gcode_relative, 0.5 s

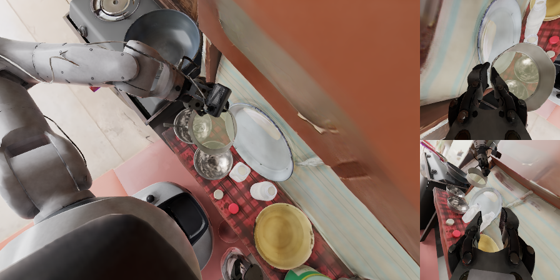R 187 -163 269, 52 82 23, 52 -52 68, 39. L 396 202 327, 58 -54 -61, -82 -40 -42, 2. Camera 226 36 875, 15 20 -97, 80 -60 0

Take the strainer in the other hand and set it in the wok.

T1 G91 G1 X0.0 Y0.0 Z0.0 A0.0 B0.0 C0.0 S40.2
T2 G91 G1 X2.6 Y70.6 Z-13.2 A-4.3 B2.6 C9.8 S0.0
